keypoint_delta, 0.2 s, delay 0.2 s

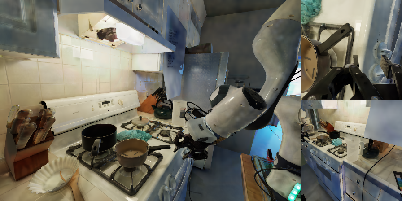R 147 314 461, -34 81 48, 82 51 -28, 42. Camera 413, 1 20 98, 100 -6 0

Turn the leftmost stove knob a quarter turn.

R534560457465475483464461547
